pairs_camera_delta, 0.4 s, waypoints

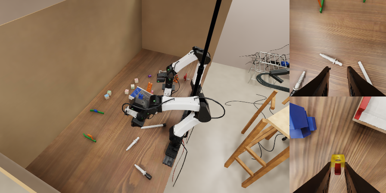R 193 -15 1415, 1 71 71, -99 -11 12, 23. L -66 161 1019, -48 50 72, 30 -68 67, 28. Camera 1046, 0 -70 -72

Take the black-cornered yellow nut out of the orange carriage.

R: position x=-9 y=-56 z=-25 rotation rx=+0.9 ry=+0.7 rz=+4.6 grip=+8 | L: position x=+0 y=+0 z=+0 rotation rx=+0.0 ry=+0.0 rz=+0.0 grip=+1
